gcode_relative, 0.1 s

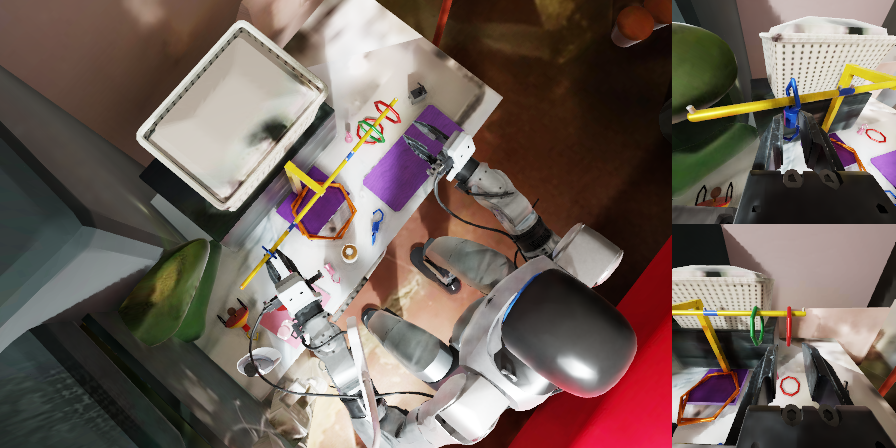R 324 -182 207, 100 2 -2, 2 -100 -1, 24. L 377 149 206, 95 -30 -14, -30 -95 0, 14. Camera 246 141 1170, 8 -11 -99, -78 -63 0

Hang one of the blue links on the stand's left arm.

T1 G91 G1 X0.0 Y0.0 Z0.0 A0.0 B0.0 C0.0 S23.6
T2 G91 G1 X0.3 Y-6.2 Z0.6 A0.0 B0.0 C0.0 S0.0
